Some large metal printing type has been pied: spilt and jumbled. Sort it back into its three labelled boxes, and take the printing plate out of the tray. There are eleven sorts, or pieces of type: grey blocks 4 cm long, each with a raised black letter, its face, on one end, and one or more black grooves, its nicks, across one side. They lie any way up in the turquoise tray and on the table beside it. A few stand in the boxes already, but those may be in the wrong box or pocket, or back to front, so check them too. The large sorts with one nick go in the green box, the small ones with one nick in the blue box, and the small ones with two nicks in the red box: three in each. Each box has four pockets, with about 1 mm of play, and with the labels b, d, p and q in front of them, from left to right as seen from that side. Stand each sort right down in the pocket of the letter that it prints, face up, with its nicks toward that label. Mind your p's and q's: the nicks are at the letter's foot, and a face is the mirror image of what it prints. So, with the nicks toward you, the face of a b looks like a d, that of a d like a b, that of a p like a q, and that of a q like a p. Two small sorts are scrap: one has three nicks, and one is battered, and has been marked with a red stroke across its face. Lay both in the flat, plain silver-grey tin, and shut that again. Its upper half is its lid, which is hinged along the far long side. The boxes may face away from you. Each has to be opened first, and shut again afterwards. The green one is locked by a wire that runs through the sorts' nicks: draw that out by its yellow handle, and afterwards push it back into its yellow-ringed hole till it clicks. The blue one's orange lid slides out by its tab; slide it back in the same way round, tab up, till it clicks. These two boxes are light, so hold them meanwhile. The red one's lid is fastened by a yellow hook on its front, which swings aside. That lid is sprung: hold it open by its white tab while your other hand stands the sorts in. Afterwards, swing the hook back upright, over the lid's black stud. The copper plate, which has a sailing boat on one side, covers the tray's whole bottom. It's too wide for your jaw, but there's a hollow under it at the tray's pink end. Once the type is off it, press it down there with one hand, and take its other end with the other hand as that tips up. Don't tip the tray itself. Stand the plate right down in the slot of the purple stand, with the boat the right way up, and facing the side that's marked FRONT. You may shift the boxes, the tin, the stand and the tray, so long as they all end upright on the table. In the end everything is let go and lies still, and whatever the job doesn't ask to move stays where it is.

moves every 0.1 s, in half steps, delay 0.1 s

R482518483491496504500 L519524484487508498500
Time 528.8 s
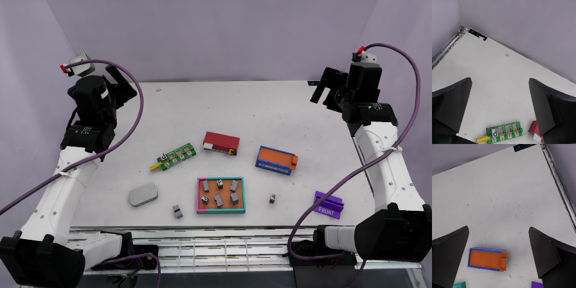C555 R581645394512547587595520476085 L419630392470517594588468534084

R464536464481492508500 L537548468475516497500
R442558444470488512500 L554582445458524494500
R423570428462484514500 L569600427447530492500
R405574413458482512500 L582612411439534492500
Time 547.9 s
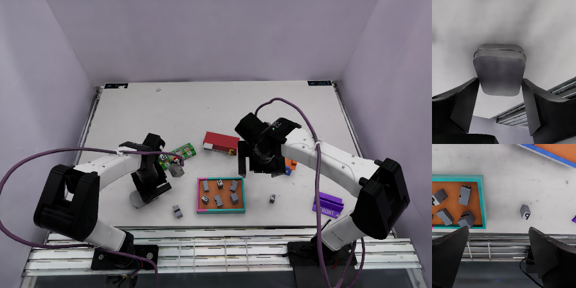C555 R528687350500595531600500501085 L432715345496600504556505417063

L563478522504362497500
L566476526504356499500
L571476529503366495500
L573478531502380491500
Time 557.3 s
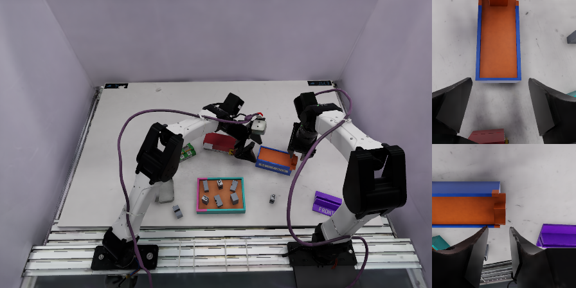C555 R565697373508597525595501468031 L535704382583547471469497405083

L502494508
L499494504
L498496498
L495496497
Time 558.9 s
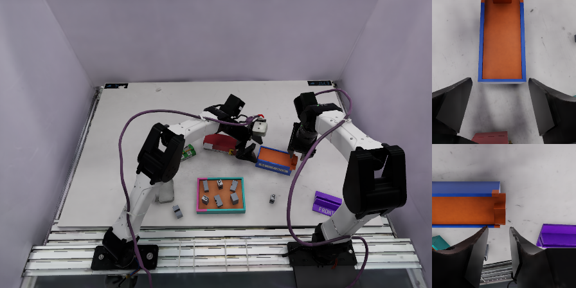C555 R565697373508597525595501468031 L535705382584548473470500405083

L500492500
L500496500
hold
hold
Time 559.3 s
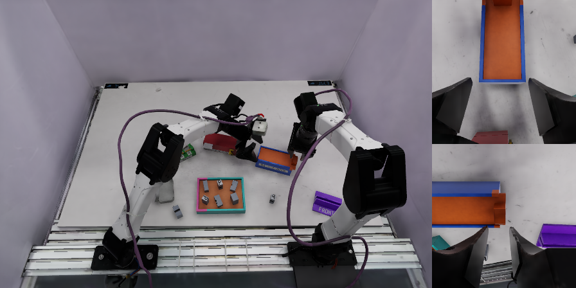C555 R565697373508597525595501468031 L535704382584548473470500405083

R499508504502498500500 L507506497500500498500
R498516509 L513516495501498496500
R498526509 L517526493
R498532511 L517534493502500498500
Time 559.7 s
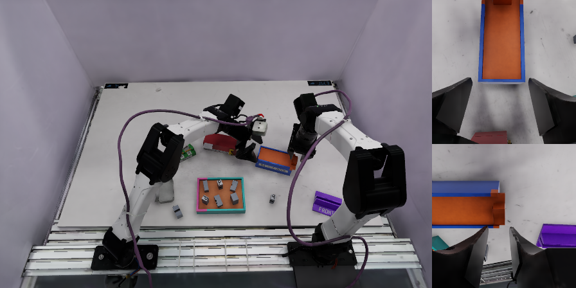C555 R565699372508597524595500468031 L535705382584548474471499404083

R498530511 L518522497
R498526511504498499500 L516514501
R498514513 L511516504
R498506513 L507516505
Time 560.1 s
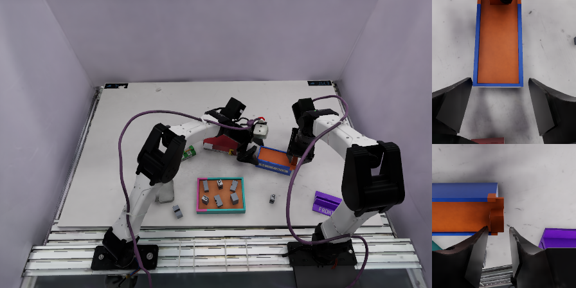C555 R565704371508597522595500468031 L537706381584547473470499405083

R498500513 L507518503
R498498511 L507516503
R498498511 L507518503
R500498508 L504518501
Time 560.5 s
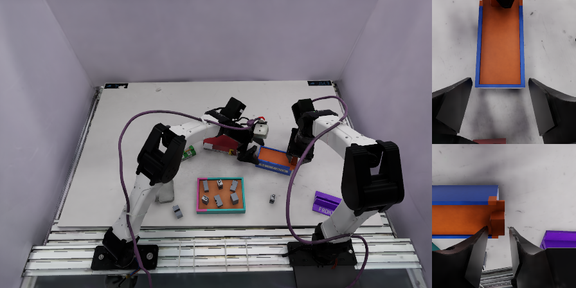C555 R565704372508597523595500468031 L537706381585546474470501405083

R499498506 L502520500498500502460
L500520500496498503460
L498520500496498503460
L498520500496500503460
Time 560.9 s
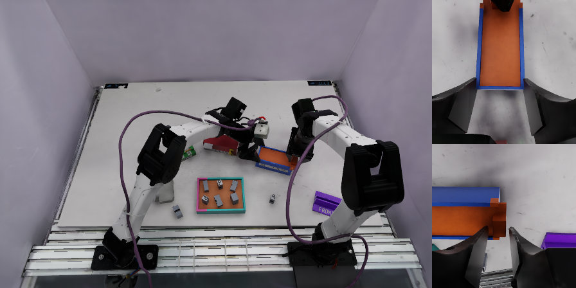C555 R565704373508597525595500469031 L538706381585546474470501405066

L498520500498500502460
L498520500498500502460
L498518500
L498518502
L498524502500500502490
L496528503
L494536503
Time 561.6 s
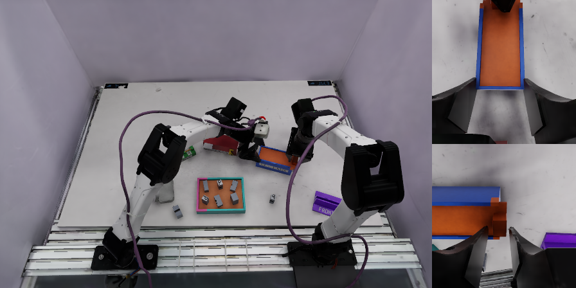C555 R565704373508597525595500469031 L538706381585546474470501404066

L492542502
L488546502
L486550501
L484554501499498506490
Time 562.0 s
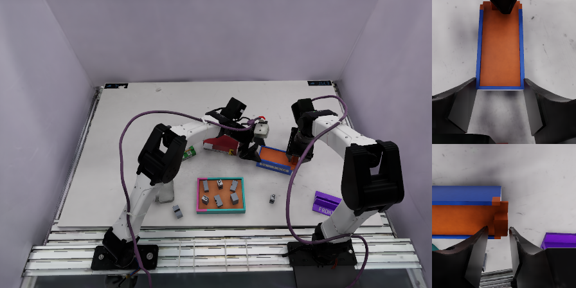C555 R565704373508597525595500469031 L539706381586544474470502405066

L482560500500498508490
L482562500500496510490
L482562500500496512490
L484562499500496512490
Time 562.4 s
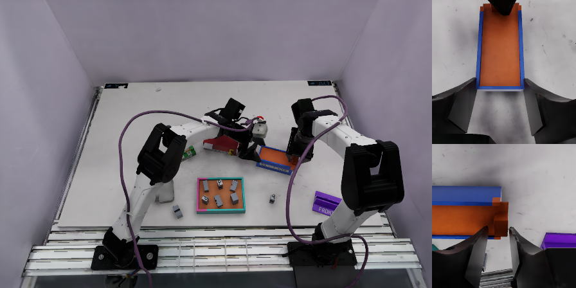C555 R565704373508597525595500469031 L539706381587541473469502405066

L481562498501496514490
L483562497501496514490
L483562497501496514490
L484562499501496516490
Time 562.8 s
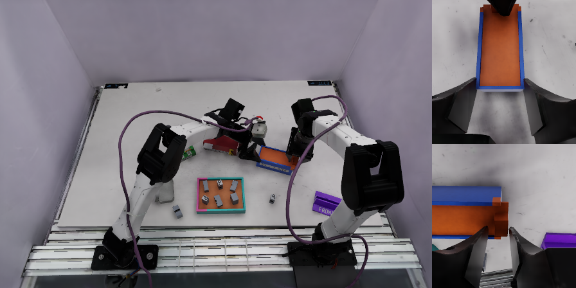C555 R565704373508597525595500469031 L539706381587540472469502405066

L484562499501496516490
L482562500501496516490
R506496499 L482562500501496516490
R512494498502498502500 L484562499501496516490
R517496495 L482562500501496516490
R523500493500498500500 L483562497501496516490
R530500488 L483562497501496516490
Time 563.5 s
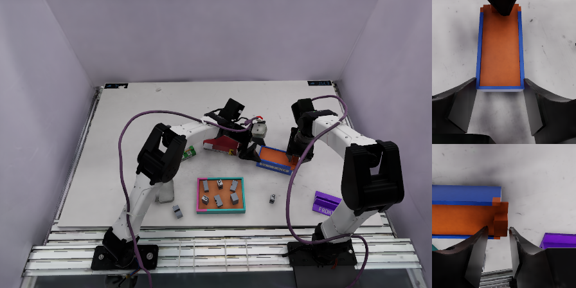C555 R566704373508597525596499471031 L539706381587540472469502405066

R540500484 L482562500501496516490
R545500479 L482562500501496516490
R546500475 L482562500501496516490
R559498470 L481562498501496516490
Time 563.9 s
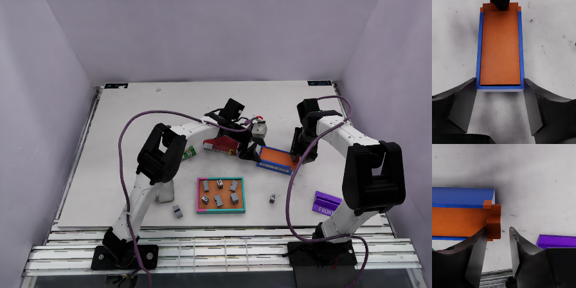C555 R569704373506597525596501471031 L539706381587540472469502405066

R577496465 L480562500499496516490
R579496464 L480562500499494516490
R574496463 L480562500499494516490
R572496463 L480562500499494516490
